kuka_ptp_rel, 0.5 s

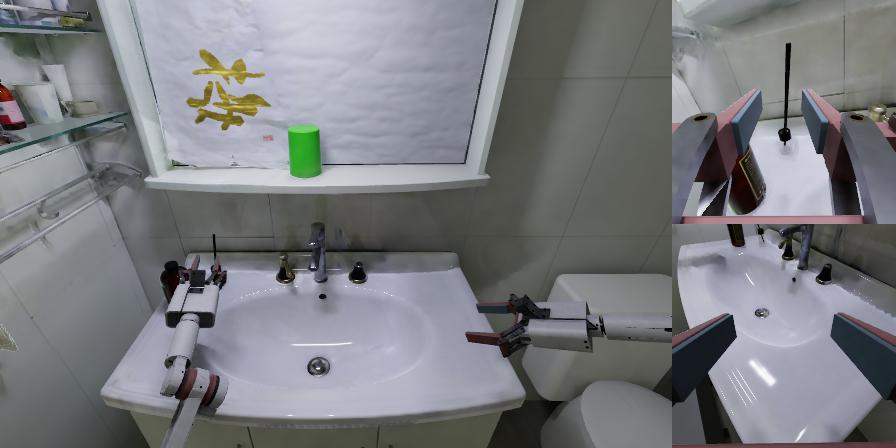R joints 165 -20 -164 -108 115 37 -35, 575 -266 145, 48 74 -47, 84 -54 3, 78. L joints -87 -107 111 -114 63 35 -27, 727 322 183, 98 19 -1, 18 -96 -20, 37. Torso joints 445. Base. Head 0 30. Camera 109 0 643, 87 2 -50, 1 -100 -1

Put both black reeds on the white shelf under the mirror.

L: PTP_REL {A1 -5.34, A2 6.90, A3 2.10, A4 4.55, A5 0.03, A6 4.25, A7 -7.56}
L: GRIP(36.0)
